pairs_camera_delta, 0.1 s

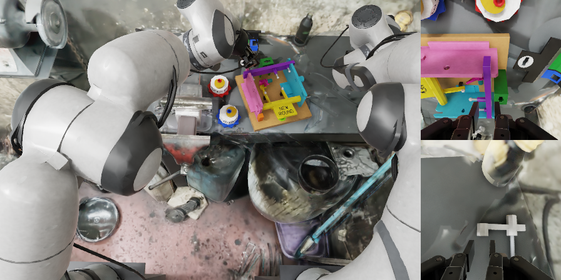R 556 -273 1051, 47 11 87, 86 16 -49, 24. L 139 -259 952, 54 19 82, -27 -89 38, 24. Camera 922, 1 -39 -92

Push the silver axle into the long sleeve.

R: position x=+10 y=-2 z=+25 rotation rx=+0.5 ry=+0.0 rz=-0.6 grip=+1 | L: position x=+0 y=+0 z=+0 rotation rx=+0.0 ry=+0.0 rz=+0.1 grip=-1
